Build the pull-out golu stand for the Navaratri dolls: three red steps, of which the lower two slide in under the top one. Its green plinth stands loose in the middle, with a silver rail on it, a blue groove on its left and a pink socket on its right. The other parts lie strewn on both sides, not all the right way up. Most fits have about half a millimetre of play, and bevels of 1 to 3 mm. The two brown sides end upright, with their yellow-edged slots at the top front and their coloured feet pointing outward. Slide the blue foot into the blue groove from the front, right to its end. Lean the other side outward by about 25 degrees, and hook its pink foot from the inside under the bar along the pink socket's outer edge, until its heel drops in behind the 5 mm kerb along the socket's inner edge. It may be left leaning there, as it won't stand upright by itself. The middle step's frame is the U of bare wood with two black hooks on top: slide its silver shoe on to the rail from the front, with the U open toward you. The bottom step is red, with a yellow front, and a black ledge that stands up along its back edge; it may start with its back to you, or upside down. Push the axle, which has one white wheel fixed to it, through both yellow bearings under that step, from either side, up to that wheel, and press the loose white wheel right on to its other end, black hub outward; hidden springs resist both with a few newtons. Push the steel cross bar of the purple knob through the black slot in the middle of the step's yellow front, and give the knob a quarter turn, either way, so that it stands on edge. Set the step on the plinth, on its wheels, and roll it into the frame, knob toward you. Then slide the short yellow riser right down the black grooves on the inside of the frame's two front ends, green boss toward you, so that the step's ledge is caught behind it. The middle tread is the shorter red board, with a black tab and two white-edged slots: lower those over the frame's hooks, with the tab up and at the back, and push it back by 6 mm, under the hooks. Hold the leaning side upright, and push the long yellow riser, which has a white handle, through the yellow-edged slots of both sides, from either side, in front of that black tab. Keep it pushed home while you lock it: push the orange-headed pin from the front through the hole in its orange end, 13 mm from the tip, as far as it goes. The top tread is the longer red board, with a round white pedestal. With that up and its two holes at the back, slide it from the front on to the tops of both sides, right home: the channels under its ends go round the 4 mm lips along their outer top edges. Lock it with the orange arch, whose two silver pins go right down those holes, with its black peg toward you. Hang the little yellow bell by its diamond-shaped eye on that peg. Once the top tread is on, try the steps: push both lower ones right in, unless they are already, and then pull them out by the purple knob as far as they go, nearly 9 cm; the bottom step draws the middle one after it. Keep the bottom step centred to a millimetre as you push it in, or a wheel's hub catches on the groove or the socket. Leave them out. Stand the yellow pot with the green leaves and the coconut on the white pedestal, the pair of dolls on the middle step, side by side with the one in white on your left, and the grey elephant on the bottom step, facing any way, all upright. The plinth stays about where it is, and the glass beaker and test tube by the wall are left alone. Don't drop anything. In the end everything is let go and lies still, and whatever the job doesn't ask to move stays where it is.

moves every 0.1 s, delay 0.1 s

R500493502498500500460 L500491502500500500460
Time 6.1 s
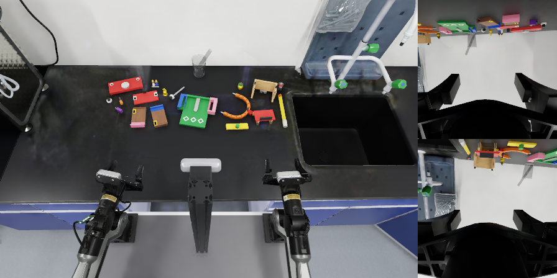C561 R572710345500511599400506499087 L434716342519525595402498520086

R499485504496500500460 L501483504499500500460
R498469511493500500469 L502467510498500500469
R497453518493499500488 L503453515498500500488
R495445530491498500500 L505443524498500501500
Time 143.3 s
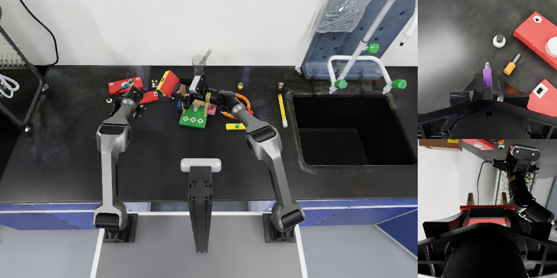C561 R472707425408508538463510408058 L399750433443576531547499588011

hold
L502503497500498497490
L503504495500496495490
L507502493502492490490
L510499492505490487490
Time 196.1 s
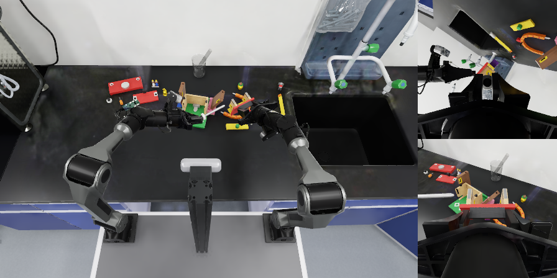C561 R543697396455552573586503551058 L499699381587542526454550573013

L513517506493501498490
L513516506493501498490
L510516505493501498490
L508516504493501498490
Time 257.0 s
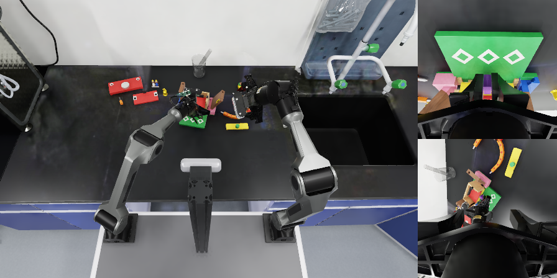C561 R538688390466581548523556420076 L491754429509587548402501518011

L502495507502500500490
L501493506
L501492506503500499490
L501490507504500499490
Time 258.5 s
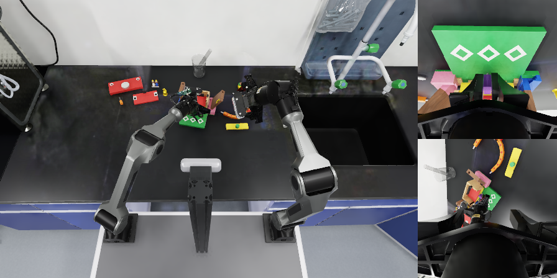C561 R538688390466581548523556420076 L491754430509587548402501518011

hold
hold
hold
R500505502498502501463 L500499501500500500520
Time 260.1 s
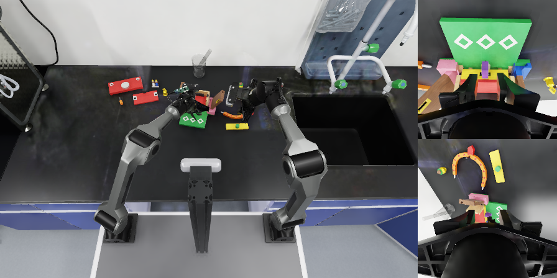C561 R539706400478588543467534412040 L489742427509586550401501517029

R501513504497513503500 L483473489500497500500
R501512504497512503500 L479473489500497500500
R502513504497513503500 L474471489500496499500
R502513505497514503500 L470468491502496499500
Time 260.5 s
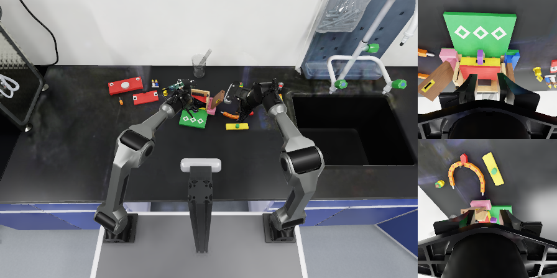C561 R539711401480589541452528417040 L484731424509585552401501514029

R502513504498515503500 L469468492503496498500
R502514504498515503500 L470469493504496498500
R502513504498514503500 L470471493504496498500
R502513504498514503500 L471473492504496498500
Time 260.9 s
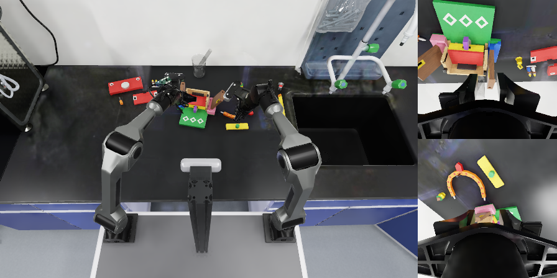C561 R540716403484590541438523425040 L474719422507582557400503509029

R502512503498514503500 L470474491504496498500
R502507501499509502500 L480485494503498499500
R502507501499509502500 L480486493503498499500
R502509502499511502500 L477485491503498499500
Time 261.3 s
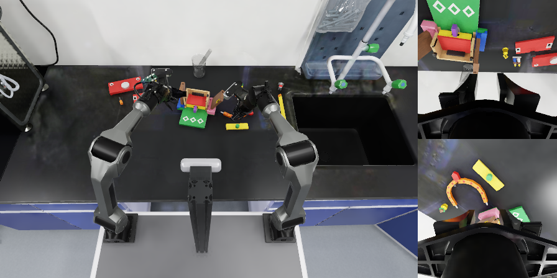C561 R540719404485591540428518433040 L465710420506579560400505504029

R503511502499514502500 L473481488504497499500
R503514503499515503500 L470481485504496499500
R502514503499516503500 L469484482503495499500
R502512502499514502500 L475491484501496499500
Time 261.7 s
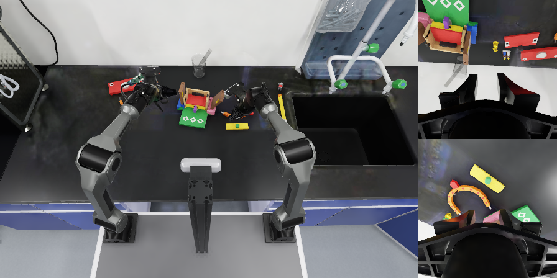C561 R540725406489592539416512447040 L455701414504576565400507499029

R502514503499515503500 L477492485501496499500
R503517503498517503500 L478492484502496499500
R503521504498520504500 L481495486501497499500
R503523504498521504500 L485499489
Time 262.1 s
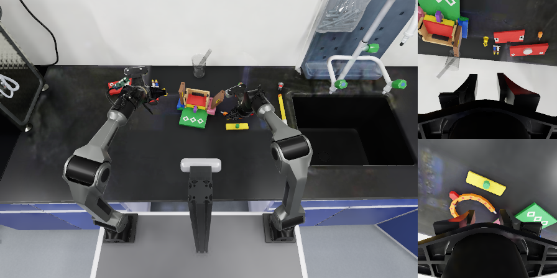C561 R540732407492593537407506465040 L447694408502573568401508494029

R503523505499521504500 L493505496
R504521505499520504500 L499510500
R504512503500513502500 L502514502
R503509502501508500500 L502515503
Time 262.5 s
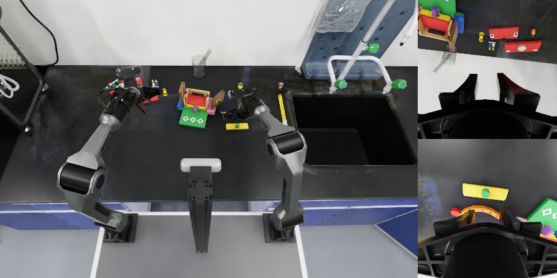C561 R540741409496594534401500489040 L444691406501572569401509492029

R502508501501505499500 L503515503
R502508501501505499500 L503514503
R502508500501504499500 L503513503
R502503500502502499500 L502510503
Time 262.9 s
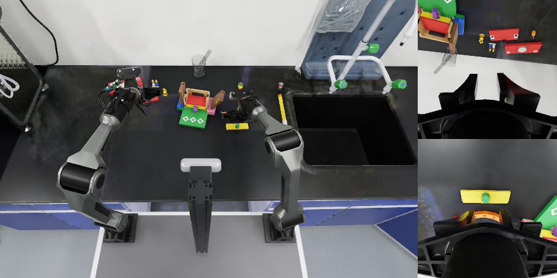C561 R541745410497594533400498495040 L444693406501573568401509493029

R502501500 L501507503
R502501500502500498500 L501503502
R502502500
R502502499501500498500
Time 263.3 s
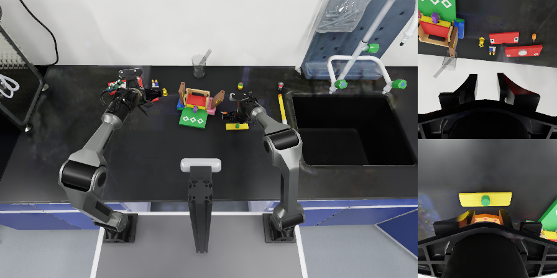C561 R541749410497594533400498499040 L445695406502574567401508493029

R502500499
R502497499502499498500
R501494499502498498500
R501493498502498498500
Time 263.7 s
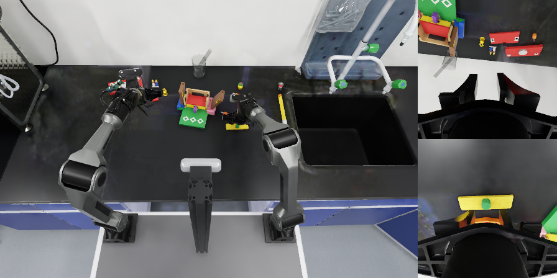C561 R541750410498594533400497501040 L445695407502574567401508494029

R502493498502498497500
R502492498502498497500
R501492499502498498500
R500492500
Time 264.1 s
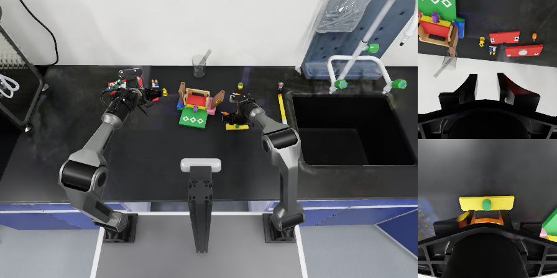C561 R541750410499594533400499499040 L445695407502574567401508494029

R500494500
R500497500
hold
hold
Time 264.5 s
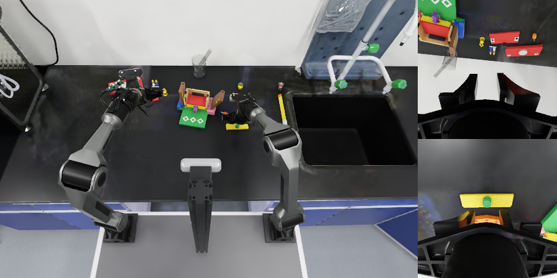C561 R541749410499594534400499499040 L445695407502574567401508494029

hold
R500506501
R500511502
R500517503
R501522503
R501522503
R501520503
